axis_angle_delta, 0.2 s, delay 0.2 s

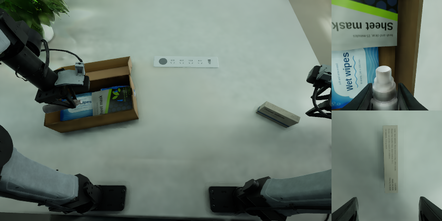R 256 -424 160, 12 21 -97, 85 -53 -1, 60. L 279 305 130, -15 -17 -97, -96 -21 18, 26. Camera 59 -2 572, 39 2 -92, 1 -100 -1

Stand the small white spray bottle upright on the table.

right position: 0.0 0.0 0.0; rotation: 0.12 -0.99 -0.07 0.1; gripper: 6.0
left position: 0.9 -6.9 4.5; rotation: -0.72 -0.62 0.31 15.8; gripper: 2.1
